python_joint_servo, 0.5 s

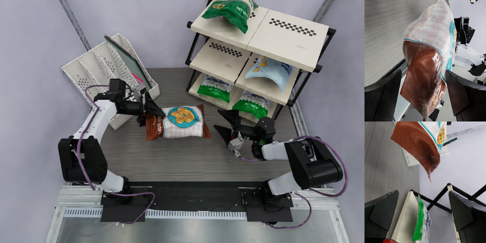R joints 13 87 18 69 -63 -73, 293 -99 176, 24 97 0, 29 -7 95, 86. L joints -1 88 68 -50 60 -23, 280 150 217, 16 -87 -47, 11 -46 88, 71. Camera -126 32 914, 49 3 -87, 1 -100 -2
right.servo_j([0.219, 1.516, 0.312, 1.207, -1.102, -1.280])
right.gripper.move(0.086)
left.servo_j([-0.020, 1.537, 1.179, -0.871, 1.044, -0.406])
left.gripper.move(0.071)

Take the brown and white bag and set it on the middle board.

right.servo_j([0.217, 1.682, 0.377, 1.455, -1.342, -1.443])
left.servo_j([-0.024, 1.540, 1.190, -0.889, 1.043, -0.394])
left.gripper.move(0.031)
